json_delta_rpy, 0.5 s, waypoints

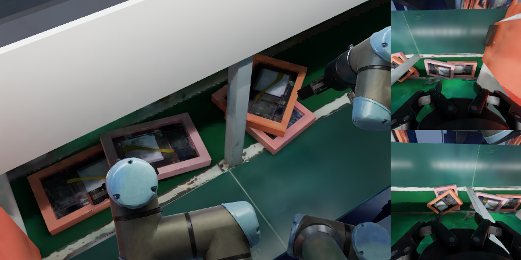R 372 -274 421, 45 2 -89, -1 100 2, 87. L 370 273 439, 50 -2 -87, 3 100 -1, 88. Camera -82 351 1275, 48 -29 -83, -51 -86 0

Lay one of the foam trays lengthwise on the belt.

{"right": {"position": {"x": 25.7, "y": -86.5, "z": -99.1}, "rotation": {"roll": -2.0, "pitch": 11.0, "yaw": 3.1}}}
